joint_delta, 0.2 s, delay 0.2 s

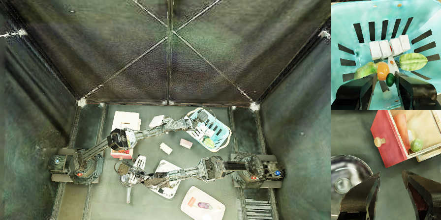R joints 10 51 -40 -46 57 42, 12 195 105, 52 52 -68, 85 -36 38, 34. L joints 18 51 -51 1 59 -22, 203 -177 119, 17 -47 -87, -79 -59 16, 28. Camera -210 6 1259, 43 1 -90, 3 -100 0

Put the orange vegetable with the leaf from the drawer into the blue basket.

R500500500500500500499 L500496522504464506472
